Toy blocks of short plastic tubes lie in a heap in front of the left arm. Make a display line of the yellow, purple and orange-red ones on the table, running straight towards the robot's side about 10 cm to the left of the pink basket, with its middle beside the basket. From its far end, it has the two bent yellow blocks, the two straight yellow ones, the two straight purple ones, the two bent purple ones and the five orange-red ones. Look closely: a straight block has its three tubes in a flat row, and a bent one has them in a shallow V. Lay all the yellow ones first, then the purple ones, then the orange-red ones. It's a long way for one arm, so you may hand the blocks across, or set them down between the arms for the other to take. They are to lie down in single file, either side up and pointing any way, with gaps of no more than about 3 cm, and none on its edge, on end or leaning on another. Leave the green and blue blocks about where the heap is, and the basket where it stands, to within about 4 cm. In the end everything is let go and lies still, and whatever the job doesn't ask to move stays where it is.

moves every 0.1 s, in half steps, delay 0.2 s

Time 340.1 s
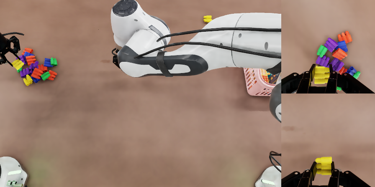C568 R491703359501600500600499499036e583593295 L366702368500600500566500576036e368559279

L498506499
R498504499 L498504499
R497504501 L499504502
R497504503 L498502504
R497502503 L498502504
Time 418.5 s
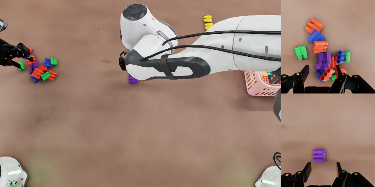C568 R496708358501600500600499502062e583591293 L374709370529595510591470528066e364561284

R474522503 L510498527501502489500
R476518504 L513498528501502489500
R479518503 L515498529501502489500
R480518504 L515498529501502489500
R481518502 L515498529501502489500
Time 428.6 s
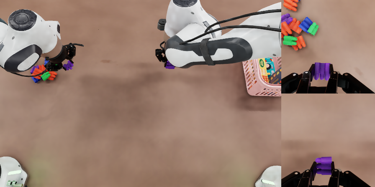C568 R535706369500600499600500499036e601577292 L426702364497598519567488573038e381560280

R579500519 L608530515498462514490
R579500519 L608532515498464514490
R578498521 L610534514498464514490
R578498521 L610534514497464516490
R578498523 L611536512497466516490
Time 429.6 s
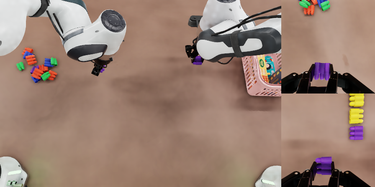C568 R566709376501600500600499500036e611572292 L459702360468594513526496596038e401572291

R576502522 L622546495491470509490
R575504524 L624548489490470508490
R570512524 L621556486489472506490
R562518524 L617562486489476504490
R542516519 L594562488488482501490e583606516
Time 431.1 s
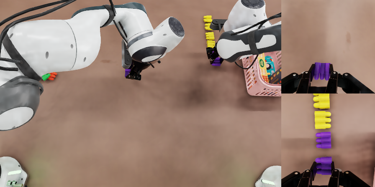C568 R587718379500600500600500500036e617574296 L487712360453588504498494600038e428599297

R498526519 L526562488485504493490
R498524519 L525560489485504493490e524542500
R498520519 L527556490488504492490e522540499
R498514519 L526550492490504493490
R498512519 L528546491490504493490
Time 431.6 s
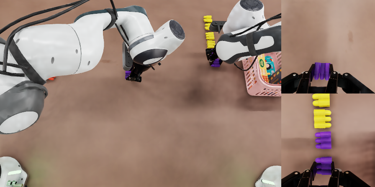C568 R587720379500600500600500500036e616575297 L487715359453588503498495600038e430601295

R498510519 L527544490490504493490
R496508518 L526544492488504492490
R494504513 L520542496491504496490
R495502506 L512534497495502497490
L507520499
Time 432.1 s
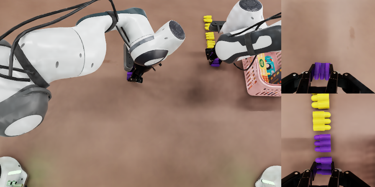C568 R586722381500600501600500500036e616576299 L489719358456590501499499600038e431603295

L504506500
R504496495 L501496498
R504496495 L497496497
R504496495 L497496497
R503496495 L497496497
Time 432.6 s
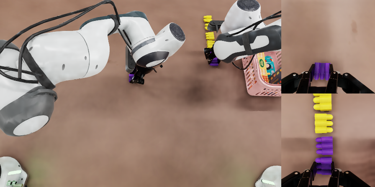C568 R586722381501600500600499500036e615577299 L491721358456590500499500600038e432606296

R503496495 L496496498
R503496495 L496496498
R503496495 L496496498
R501496494 L496496498
R502496496 L496496498
R502496496 L496496498
R501496498 L496496498
R501496498 L496496498
R501496498 L496496498
R501496498 L496496498
L497496497
L497496497
L497498497
L495498496
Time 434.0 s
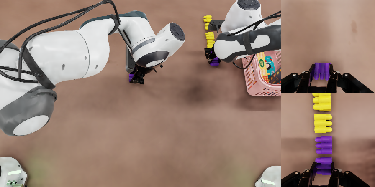C568 R586722382501600500600499500036e615576299 L491721358456590500499500600038e432606296

L495500496
L495500496
hold
hold
hold
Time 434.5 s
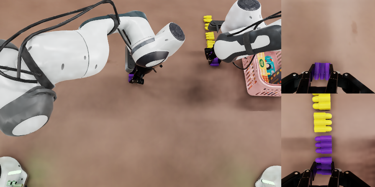C568 R586722381501600500600499500036e615576299 L490720358456590500499500600038e432605296

hold
hold
R500494500500500500515
R498486499500498500515
R498488499500498500515 L502500501500500500515
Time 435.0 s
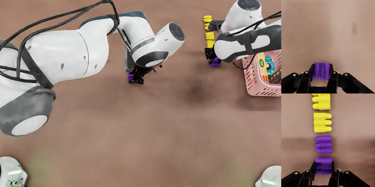C568 R587721381501600500600499500040e615576298 L490720358456590500499500600038e432605296

R498490499500498500508 L502500501500500500515
R499494497 L502500501500500500515
R500498496 L502500501500500500510
hold
hold
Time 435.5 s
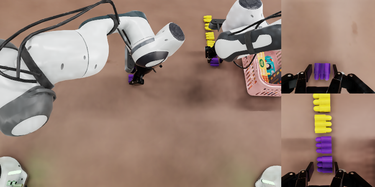C568 R587720382501600501600499500051e615575298 L490720358456590500499500600052e432605296

hold
hold
hold
hold
hold
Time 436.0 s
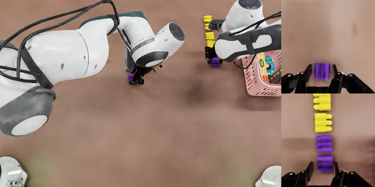C568 R586720381501600500600499501051e616575298 L490720358456590500499500600053e432605296

R501490503 L513480501
R499478502 L522458501
R493454501 L505440503
R487434499 L484432506e488454479
R468434494500500500513 L452446509499500497500e473432477
R451444491500502500513 L422462510498502495500
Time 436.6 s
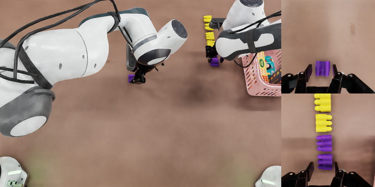C568 R586716381501600500600499501051e616573295 L491714358456590500499499600053e431602295

R434464485500502500511 L403482506499502493500
R423482484 L394494501498504490500
R417496484500506500500 L391498498498504490500
R416502487500506500500 L390498495496504489500
R416502490500508500500 L393496499497504488500
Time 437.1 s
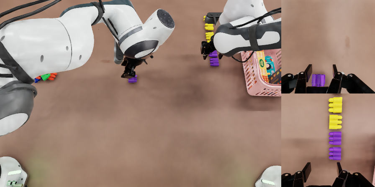C568 R576707377500600500600500504063e615570290 L478709361459591500499499600053e424591292

R417504494501508498500 L394496499500504487500
R416506496501508498500 L396496500500506487500e437430475
R415510498501506498500 L397494499500506487500
R414514500501506498500 L399494499500506485500
R414518500501506498500 L402494497499506484500
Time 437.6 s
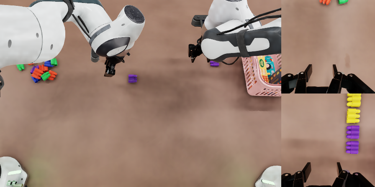C568 R562705373499600500600501503063e611570289 L460710363464593500500500600053e414580291

R413520502501506498500 L402494497499506482500
R413522502502506496500 L402494498499504482500
R412520503500506496500 L403492499499504482500
R411520503500506496500 L405492500499504482500
R411520503502506496500 L408492499499506482500
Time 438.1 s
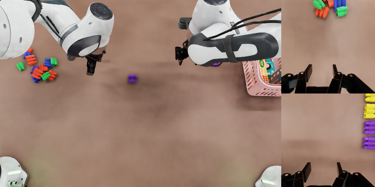C568 R547705368499600500600501503063e606572289 L440710364472596500501500600053e403571288

R411522503501506498500 L408492499499506482500
R410522500501506498500 L408490499499506482500
R410522500502506496500 L409490502499506482500
R409522502502506496500 L409490502501506483500
R409522502502506496500 L411490503501504483500
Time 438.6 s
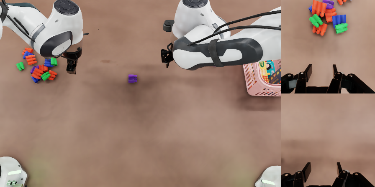C568 R534705366499600499600501503063e601575290 L424710365479598499502502600053e395566287

R407522501502506496500 L411490503501504483500
R407522501502506496500 L411490503503504484500
R408524499501506498500 L410488504503506484500
R408524499501506498500 L412488505503506484500
R408526499502506496500 L412488505502506486500
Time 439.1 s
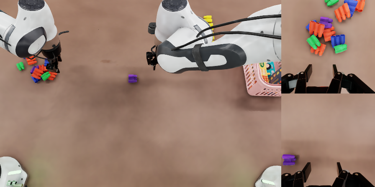C568 R519704362499600499600501503063e595579291 L405709367488599498504502600053e386563285

R408526499503506497500 L412488505504504486500
R406526498503506497500 L411490507504504486500
R409528497503506497500 L416490505503504488500
R428528502502506496500 L438490504504504491500
R436530505502506496500 L449492505505504494500
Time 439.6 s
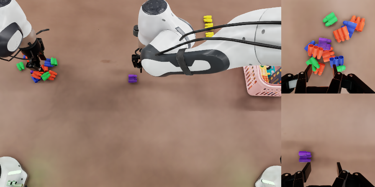C568 R505704359499600499600501503063e589584292 L388709368495600498505502600053e380562285

R444530507502506496500 L458492505505504494500
R448530507503506497500 L460494506505504494500
R451530506503506497500 L462494506505504494500
R460528506503506497500 L471494504504504495500
R465530504503506497500 L476498504504504495500
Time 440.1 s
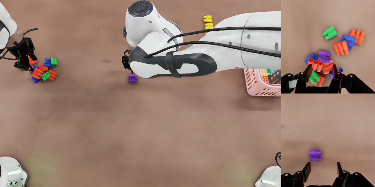C568 R499705358500600499600500503063e586587292 L381709368497600498505502600053e377562285

R469532505503506497500 L482500505504504495500
R471534506503506497500 L480504504504502495500
R469536505503506497500 L478506505
R469536505 L477508507
R470536504 L476510509
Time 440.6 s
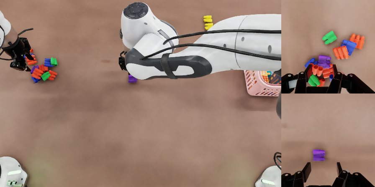C568 R496706358499600499600501503063e584589293 L378710368500600498505502600053e376562285

R473532505 L481508509
R477530507 L485508508
R479526508 L489508510
R481526507 L490506511
R481524507 L490506511
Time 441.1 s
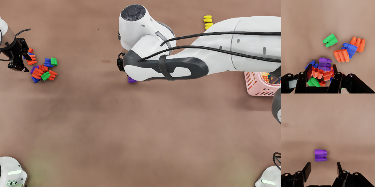C568 R495708357499600499600501503063e582591293 L377710368500600498505502600053e376562285

R481526507 L490506507
R482524505 L493506506
R487518505 L497504503
R495510506
R501500507
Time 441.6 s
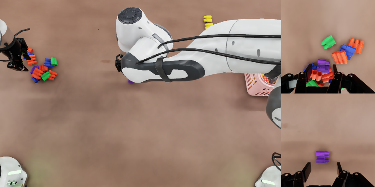C568 R492711357500600500600500501063e581593294 L375711369500600500506500600053e376562286

R505494504
R506490501
R505492498
R504494495
R505496494
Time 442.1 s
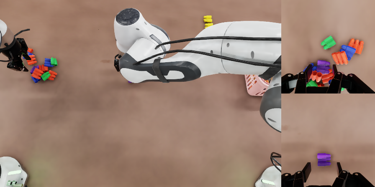C568 R492711359501600501600499500063e580595294 L375711369500600500506500600053e376562286

R505496494
R504496495
R504496495
R504496495
R504498495
R504500495
R504502495
hold
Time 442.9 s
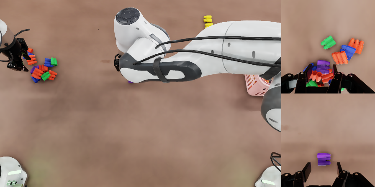C568 R492711358501600501600499500063e580595294 L375711369500600500506500600053e376562286

hold
hold
R497500503
R497500503
R493514506 L504514502500510500500
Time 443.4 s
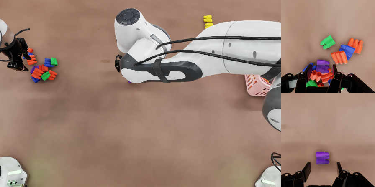C568 R493711358501600500600499500063e580594294 L375711369500600500506500600053e376562287

R488526508501498503500 L508528506501518498500
R487542509 L507542508503516499500
R487556509 L500554509502512501500
R489562510 L495558506501506503500
R489562510 L491556505
R490552508 L488546501
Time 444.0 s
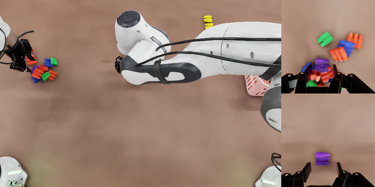C568 R493716357501600500600499500063e580596294 L378717369502600501514499599053e378564290

R488540508500496500500 L486536496498502504500
R488528508 L487524499
R487518509 L491514500
R485514513 L492508503
R485514513 L491508505
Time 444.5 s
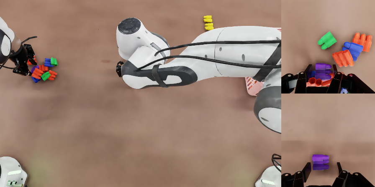C568 R493720357501600499600499500063e578599295 L377721368501600500514500599053e379566294

R487514514 L491508505
R487514514 L491508505
R487512514 L494508504
R489512510 L495508502
R492508507502500501460 L497506501499502502460
R497504503500500500460 L499502502500500500460
R499498502500500500460 L499500502500500500460
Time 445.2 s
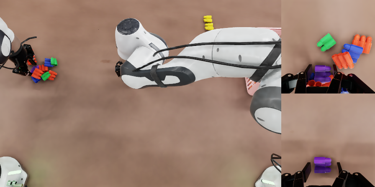C568 R492722358501600500600499502061e578600296 L376722369500600500515500599051e379567294

R500496500500500500460 L500498500500500500464
R503496499500500500464 L501500498500500500464
R503496497500500500464 L501498498500500500464
R504498495500500500464
R504498495
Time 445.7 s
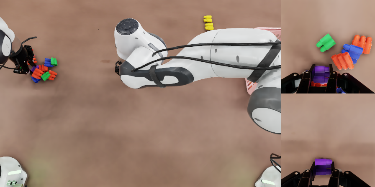C568 R491722359501600500600499502036e577601296 L376722369500600500515500599036e379567295

R504498495
R504498495
R503498497
R503488497 L493494497
R503478497 L484490492
R503460497 L482470492
R506444496 L482452492
R508424493 L485422491
R511412490 L491398487
R513404486 L499386484
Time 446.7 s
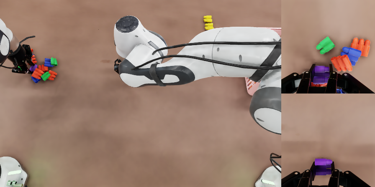C568 R490715360499600502600501502036e578598295 L373718370500600501515499599036e377565291

R514402484 L504382482
R512432484 L506414478
R511460481494500499490 L504446478
R509486480494500499490 L502474477
R507500479492500498490 L501492474
